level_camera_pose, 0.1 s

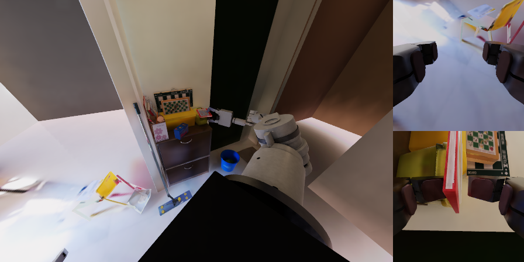R 91 526 1064, -83 2 56, 1 -100 4, 4. L -790 902 62, -56 67 49, 64 -2 76, 102. Base. Head -50 36. Camera 670, -1 58 81, 100 1 0
R523631516417502556501400504004 L302725266444567549564498576102 B500500500 E500500

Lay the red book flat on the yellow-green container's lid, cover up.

R523631515417502555500400503003 B500500496 E501500
